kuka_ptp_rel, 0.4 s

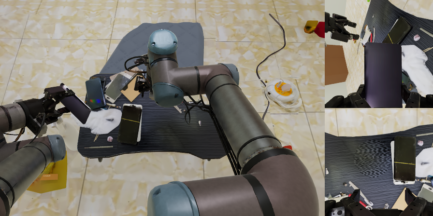R joints 99 -80 108 -121 -86 13, 505 2 151, 5 7 -100, 6 100 8, 88. L joints 104 -87 141 -183 -133 -48, 448 295 189, 61 -55 -57, -43 38 -82, 71. Camera 31 -25 967, 46 0 -89, 4 -100 2

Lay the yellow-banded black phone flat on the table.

R: PTP_REL {A1 5.54, A2 4.79, A3 -0.32, A4 -2.61, A5 -1.50, A6 5.54}
L: GRIP(31.4)
